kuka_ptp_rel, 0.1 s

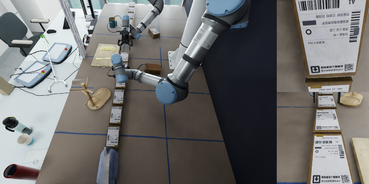R joints 42 -42 46 -4 130 0, 569 -41 69, 0 71 -71, 100 0 0, 88. L joints -51 -120 -71 -146 -137 -161, 571 252 81, 0 -48 -88, 100 -1 0, 87. Camera 408 1111 1003, 1 -57 -82, -100 -3 1

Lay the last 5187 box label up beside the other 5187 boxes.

R: PTP_REL {A1 0.00, A2 0.03, A3 -0.06, A4 0.03, A5 0.00, A6 0.00}
L: GRIP(87.8)
